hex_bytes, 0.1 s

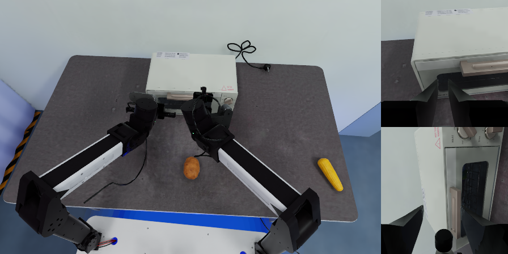R 34 617 428, 3 45 89, -9 89 -45, 52. L -127 666 456, 12 47 87, 99 2 -15, 15. Camera 865, 0 88 47, 100 0 0

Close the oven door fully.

80080080080080080068680A8097D38047F88038BA
